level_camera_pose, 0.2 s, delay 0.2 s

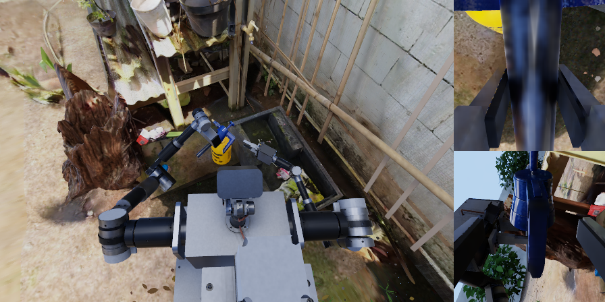R 101 1059 705, -85 -6 52, 7 97 23, 55. L -80 1077 722, 15 98 13, 66 0 -75, 23. Camera 1450, 0 85 53, 100 0 0
R525765426415494552507597523055 L480769431515598513566500425023

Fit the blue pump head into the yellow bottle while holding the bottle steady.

R509766436413490548503597525055 L480769431515598513566500425000
